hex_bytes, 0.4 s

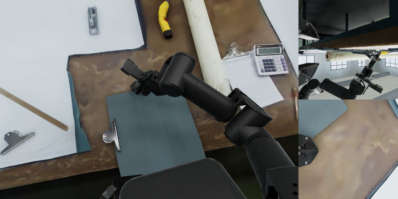R -68 842 330, -43 86 27, 50 -2 86, 0. L -147 850 -103, 63 1 77, 1 -100 1, 50. Camera 859, 0 95 30, 100 0 0

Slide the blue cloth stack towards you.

7326DA78A808802808FFF8008008008008008008A8
